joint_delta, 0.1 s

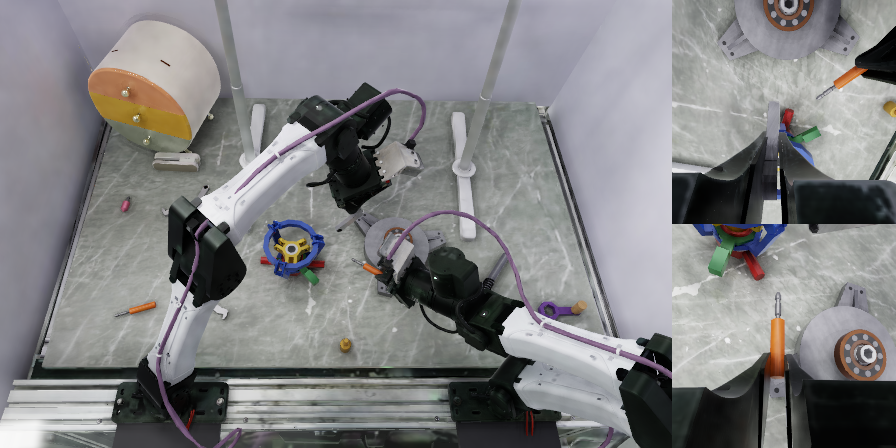R joints 45 59 18 16 -5 -17, 218 -80 100, 58 70 -42, 81 -53 23, 11. L joints -43 123 130 -77 14 32, 316 -23 192, 6 -41 -91, -98 -20 2, 9. Camera -175 42 954, 51 -4 -86, -1 -100 4

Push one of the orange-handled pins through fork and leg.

R665580500654784520489 L503472436501482516491
